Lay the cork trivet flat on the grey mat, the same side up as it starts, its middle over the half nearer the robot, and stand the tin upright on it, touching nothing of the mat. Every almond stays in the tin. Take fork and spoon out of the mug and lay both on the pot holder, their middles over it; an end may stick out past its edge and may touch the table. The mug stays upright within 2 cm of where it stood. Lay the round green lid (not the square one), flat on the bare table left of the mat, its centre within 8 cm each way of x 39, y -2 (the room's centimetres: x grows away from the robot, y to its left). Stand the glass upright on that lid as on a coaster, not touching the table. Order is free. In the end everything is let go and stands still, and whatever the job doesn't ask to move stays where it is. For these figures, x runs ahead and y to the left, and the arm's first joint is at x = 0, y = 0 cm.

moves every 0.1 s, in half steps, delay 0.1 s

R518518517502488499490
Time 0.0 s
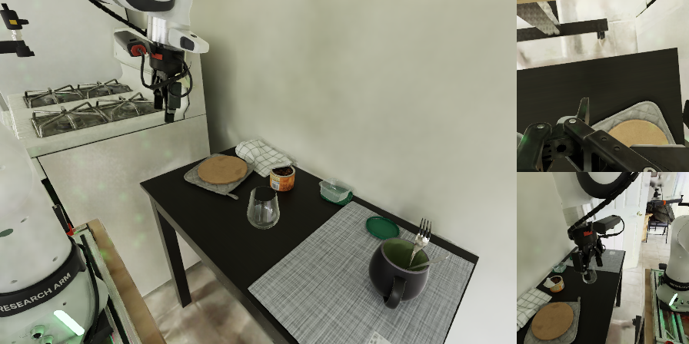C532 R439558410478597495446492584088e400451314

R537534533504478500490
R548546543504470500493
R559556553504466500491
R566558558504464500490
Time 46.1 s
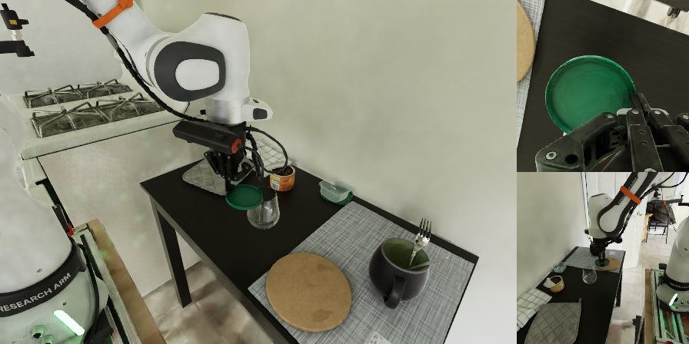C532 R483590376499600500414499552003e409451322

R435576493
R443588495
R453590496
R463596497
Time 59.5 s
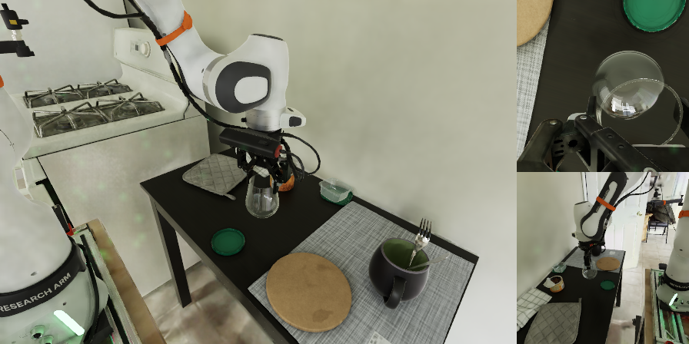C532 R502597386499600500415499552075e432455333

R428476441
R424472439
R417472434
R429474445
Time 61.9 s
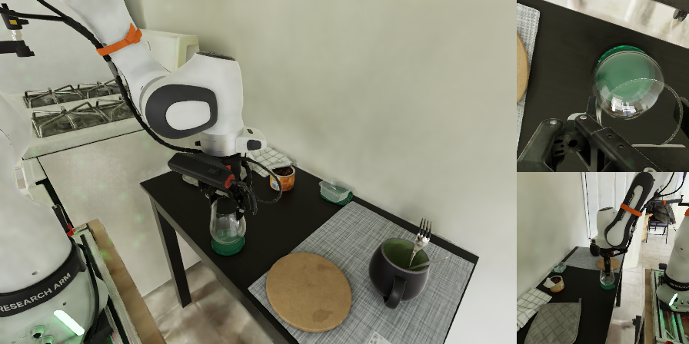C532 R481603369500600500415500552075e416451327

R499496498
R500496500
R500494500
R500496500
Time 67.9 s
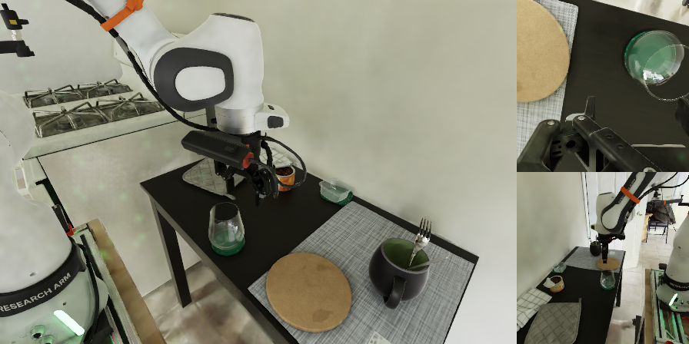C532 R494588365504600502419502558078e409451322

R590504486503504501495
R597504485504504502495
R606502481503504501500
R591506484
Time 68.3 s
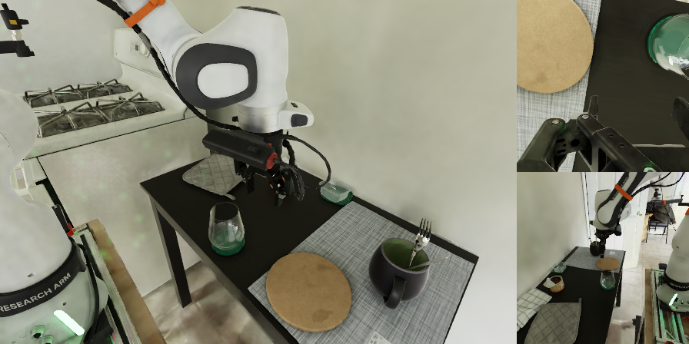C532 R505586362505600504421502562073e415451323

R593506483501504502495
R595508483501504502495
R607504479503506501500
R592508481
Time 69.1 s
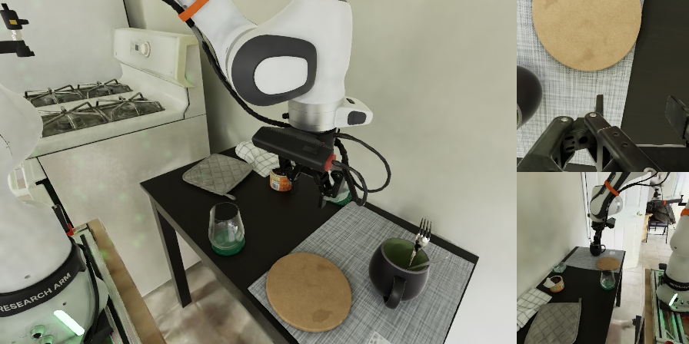C532 R528582357508599506427502568063e428453325

R595512479503504501495
R598512479503506501495
R607510479503506501500
R591514484504504502500
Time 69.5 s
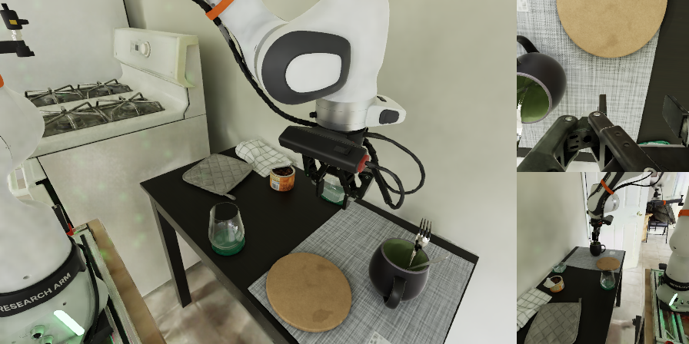C532 R540580354510599507429502570058e435455325

R594516482504504502495
R599516481504506502495
R609514479506508501500
R593516483506506501500
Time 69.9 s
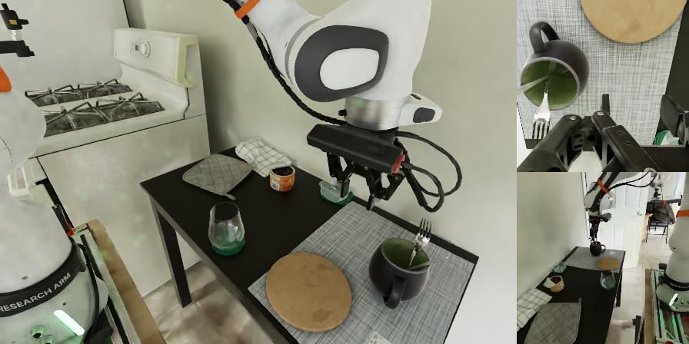C532 R551578351511599508432502573053e442457325

R597518482506506501495
R601518480504504500495
R607518479504506500500
R593520483
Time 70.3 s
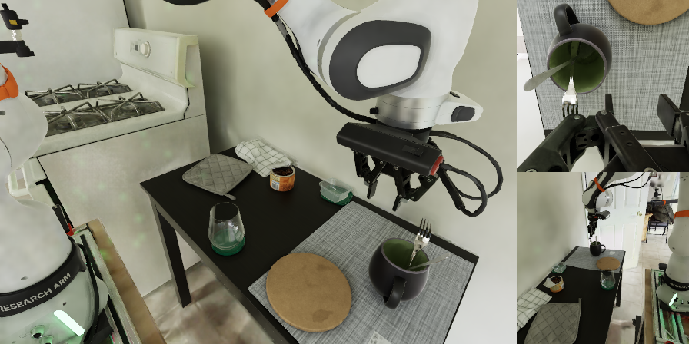C532 R563576348513599509435502576048e449460326

R586522482504504502494
R578524485504502502494
R572524486503502501500
R565526488
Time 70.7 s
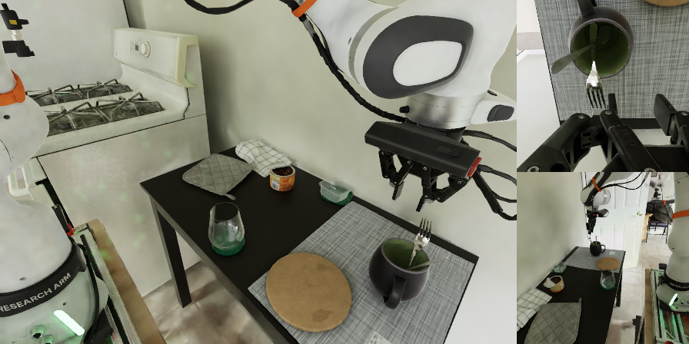C532 R573575346514599510438501578042e455464325

R555528490503502501500
R549528491
R542528493
R540528492
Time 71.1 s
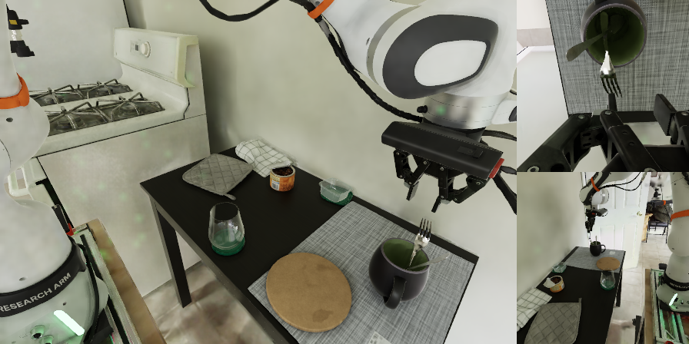C532 R578574345515598510439501579042e458466325

R539528490
R537528491501500502500
R532530492
R526532493
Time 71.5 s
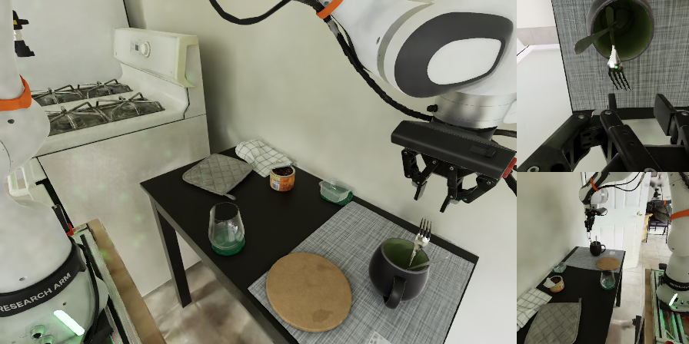C532 R581574344515598510439501579042e460467325

R522532494
R518532496
R516532495
R514528496
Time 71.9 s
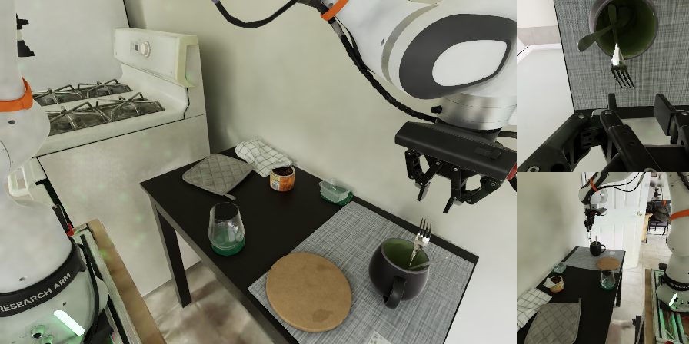C532 R583574344515598510440501580042e462469325

R512520497
R508510502
R505500504
R500494504
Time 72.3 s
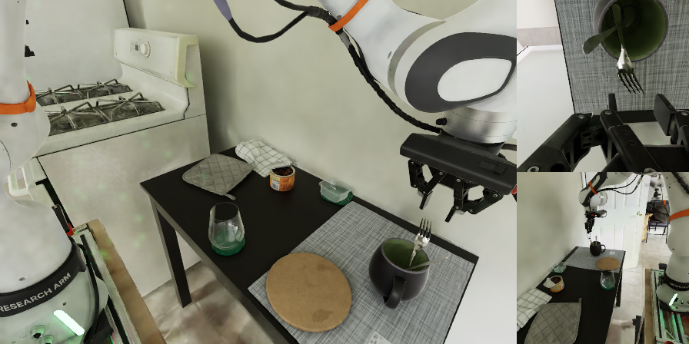C532 R585578343514598511439500579042e464471326

R497494502
R494496501
R492498498
R493498497
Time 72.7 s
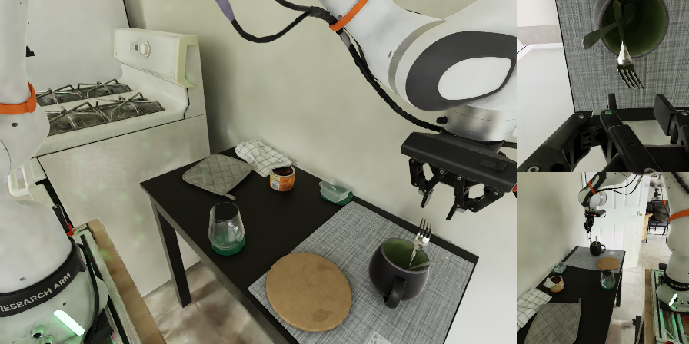C532 R585578344514598511439500579042e465471326

R493498497
R493498500
R493498500
R493498500
R493498500
R493498500
R496498500
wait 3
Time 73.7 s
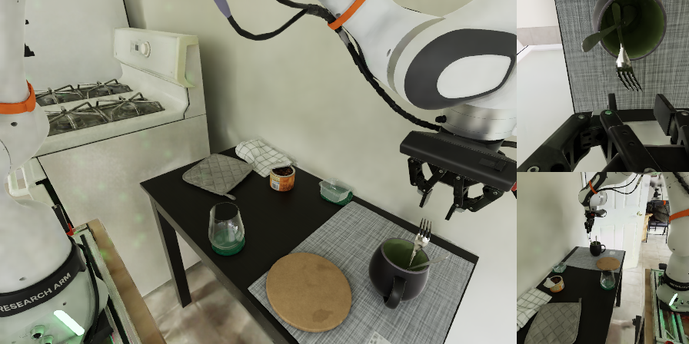C532 R584577343514598511439500579042e464471326

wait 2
R505528504500504500500
R510556508
R511576507500506500500
R518588506
R519580505
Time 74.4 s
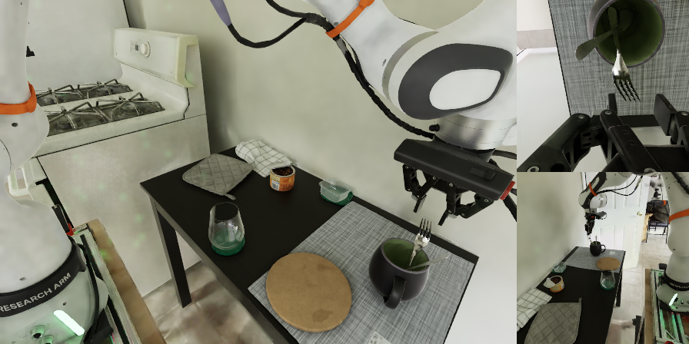C532 R583581344513599511439499579042e465471326

R521566503
R521540503
R519522505
R519510505502502496460
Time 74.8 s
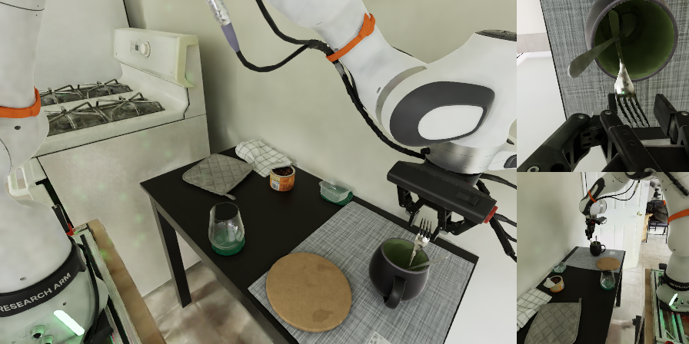C532 R583591344512599510440499580042e469475327

R519504505502502496460
R518504503502502496462
R518502503501502497473
R517502504501502497477
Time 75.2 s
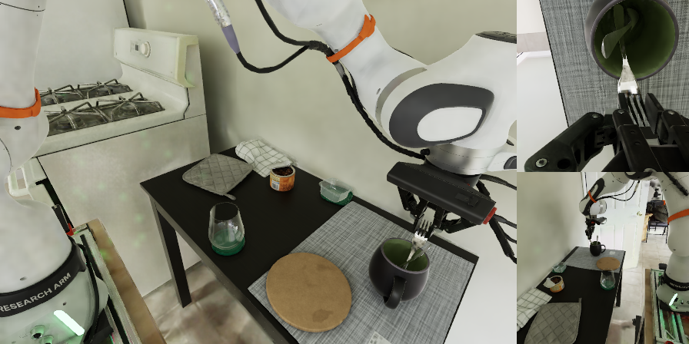C532 R583592344513599511440499580023e469475327

R515502502501502497477
R515500502501502497477
R515498502
R513474502
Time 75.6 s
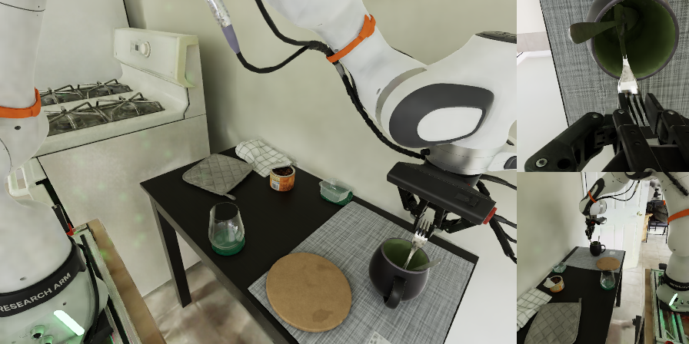C532 R583591344513599511441499580023e469475327

R509450499
R507406500
R504370502
R499340503
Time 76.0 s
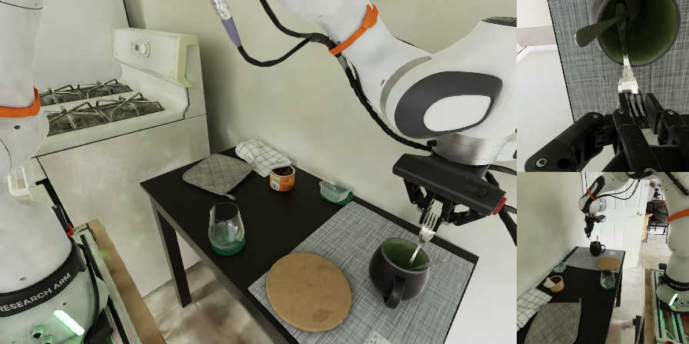C532 R586585345515598511441500581023e467474327

R498326501
R493374497
R490428492495500503490
R490478487493500504490
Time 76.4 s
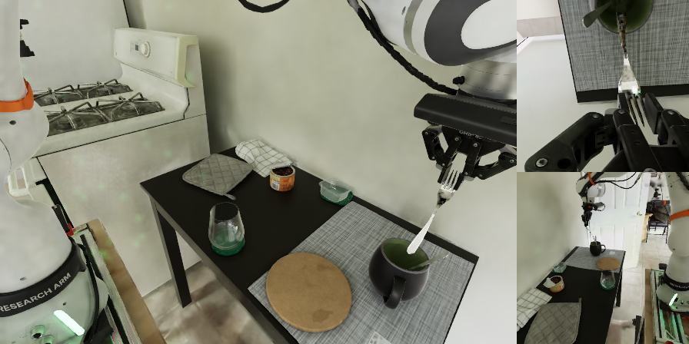C532 R588562347516598513441499581023e462469326

R491504485494500506490
R492510486494500506490
R493508485493500504490
R497504488495502503490
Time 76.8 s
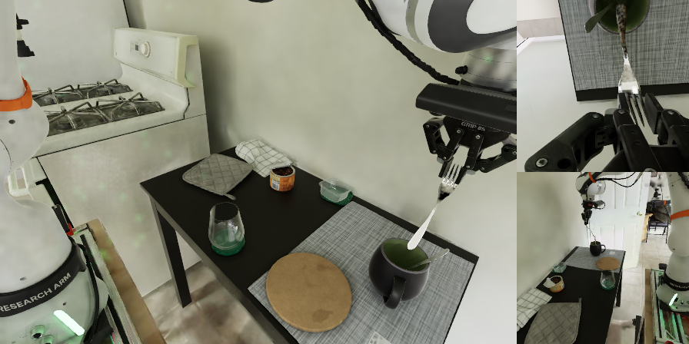C532 R587561346515598513441499580023e461468326

R500500493
R501498497
hold
hold
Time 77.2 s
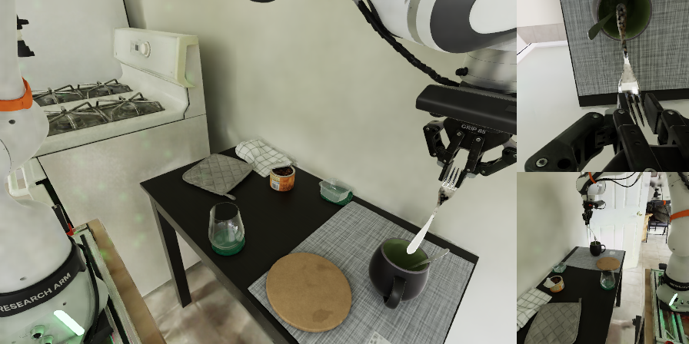C532 R586561345514598511441499581023e461468326

hold
hold
hold
hold
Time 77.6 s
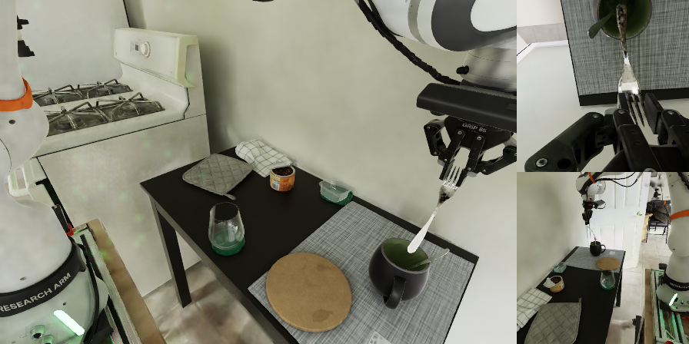C532 R586561345514598511441499581023e461468326

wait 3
R477494519499504506490
R454490540499510510490
R447486544498512513490
R436496552498514513490
R427506550498516515490
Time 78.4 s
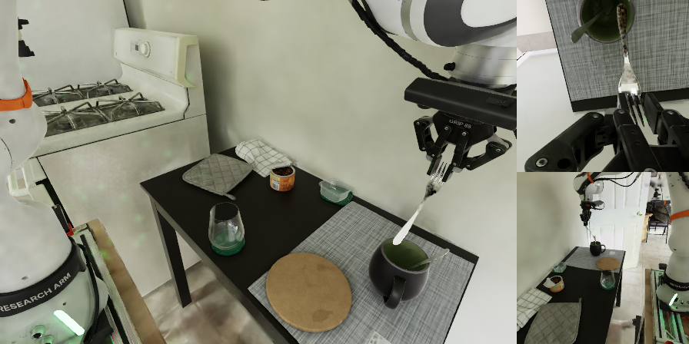C532 R582561350510599510445497583023e461468328

R420520549498518515490
R430520536498514513490
R428522535498514513490
R423522538500514514490
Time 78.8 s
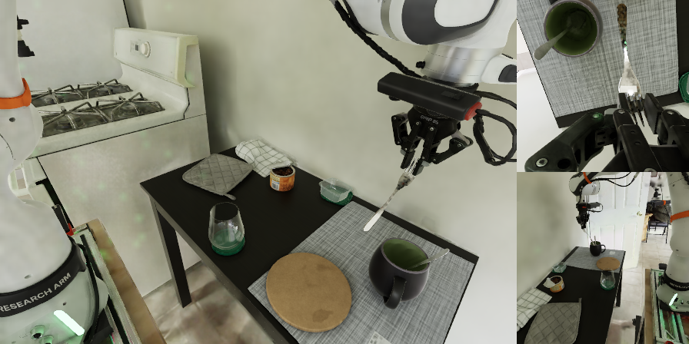C532 R576564358503600509451494587023e459468330

R412524545498516515490
R426516536498514513490
R425518542498514513490
R421520544500516514490
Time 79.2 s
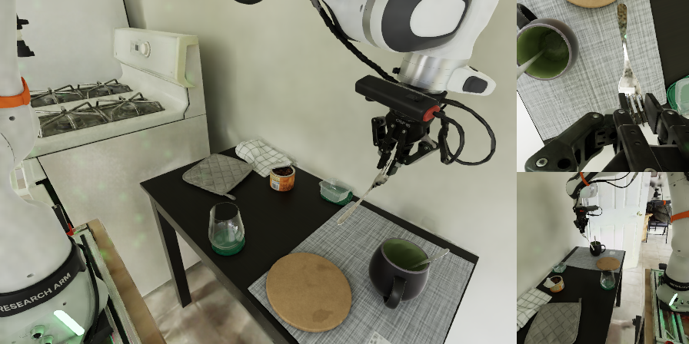C532 R566568365496600507459492591023e458467332

R413524549501518516490
R426518541501514513490
R422518546503514512490
R420518549504516514490
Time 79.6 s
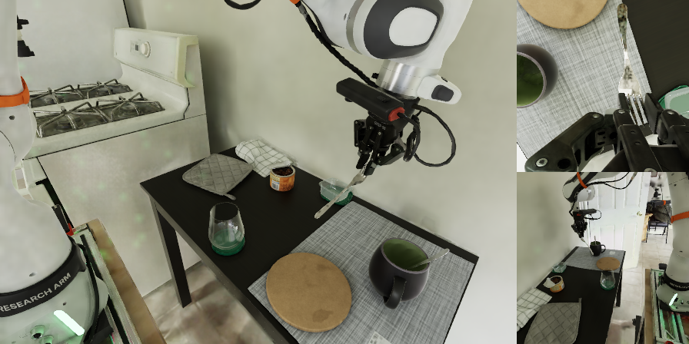C532 R559572371490599505466491594023e457467334

R411522557503518517490
R423516547504514514490
R422516548504514514490
R421518551504516514490
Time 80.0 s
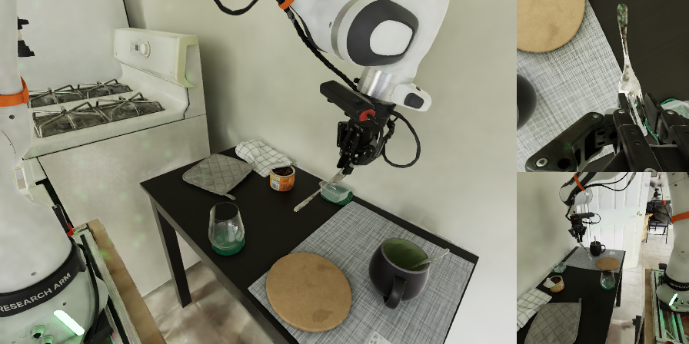C532 R550577379483598505474490596023e456467337

R413522556503520517490
R427518545504516514490
R424520549504516514490
R424522552503518517490
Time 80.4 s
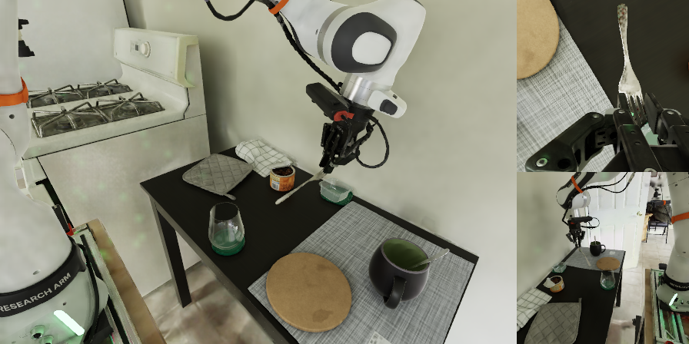C532 R541580386477597506482489598023e456467339

R416526559504520518490
R431522548504516514490
R430524550502516515490
R428526551502516515490
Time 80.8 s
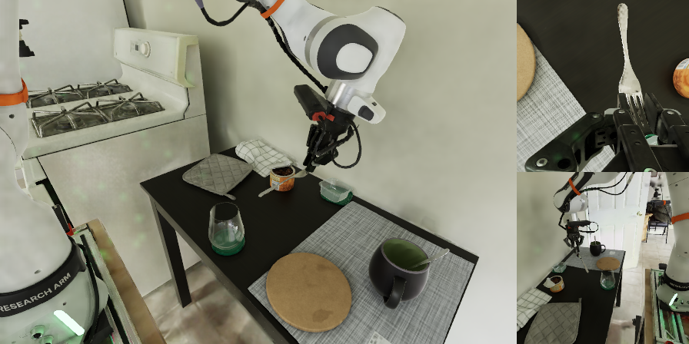C532 R532584393471595508490489599023e455467340

R421530558502520518490
R433526548502516515490
R432526549502516515490
R429528553503518517490
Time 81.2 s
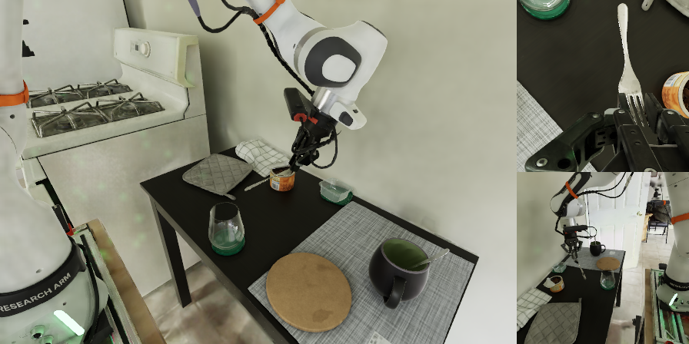C532 R523588401465593509498490599023e455468343

R422530560504520518490
R435524547504516514490
R434526550502516515490
R434526553502518515490
